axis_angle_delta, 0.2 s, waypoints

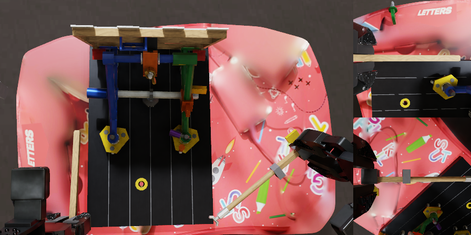R 334 -295 158, 22 32 -92, 68 63 38, 26. L 212 149 106, 15 -11 -98, 0 -99 11, 12. Camera 301 7 858, 14 -8 -99, -1 -100 8

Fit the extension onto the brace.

right position: -0.2 0.1 0.0; rotation: 0.20 0.35 -0.92 17.9; gripper: 0.9
left position: -0.7 -2.3 2.5; rotation: -0.97 -0.13 -0.21 5.2; gripper: 0.0
